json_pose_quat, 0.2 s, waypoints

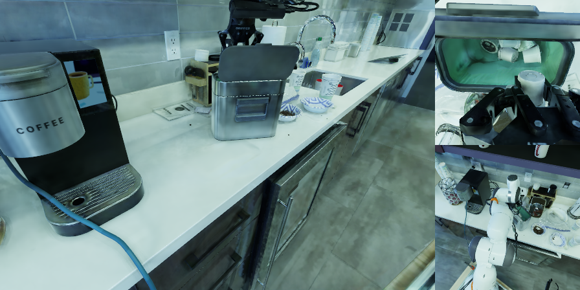R 683 171 258, 18 -7 -98, 31 95 -1, 34. Camera 98 576 399, 73 -42 -54, -49 -87 2
{"arm": {"position": [0.683, 0.171, 0.258], "rotation": [0.097, 0.156, 0.983, -0.020], "gripper": 0.034}}

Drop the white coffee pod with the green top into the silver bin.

{"arm": {"position": [0.672, 0.147, 0.260], "rotation": [0.110, 0.160, 0.981, -0.021], "gripper": 0.000}}
